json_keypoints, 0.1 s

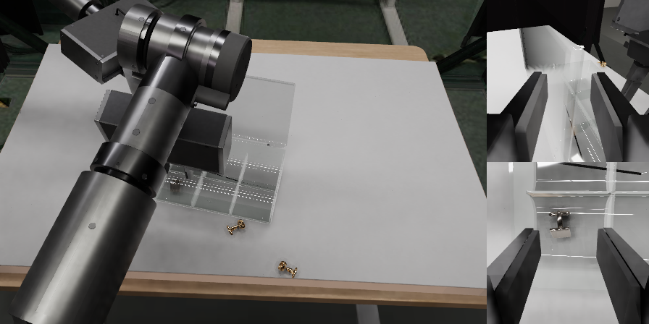R 511 83 64, 14 27 -95, 76 -64 -7, 29. L 558 177 143, 41 -88 -25, -89 -44 8, 23. Camera 380 -334 585, 32 56 -76, 88 -48 2
{"right": {"points": [494.3, 50.4, 178.8, 492.3, 98.4, 66.2, 529.4, 67.0, 62.7]}, "left": {"points": [508.3, 281.9, 172.6, 538.2, 167.1, 144.2, 576.9, 186.1, 140.9]}}

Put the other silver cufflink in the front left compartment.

{"right": {"points": [492.5, 53.5, 190.2, 489.3, 99.0, 76.2, 526.5, 63.1, 72.6]}, "left": {"points": [506.9, 280.6, 173.5, 537.0, 165.9, 145.4, 574.9, 184.5, 142.2]}}
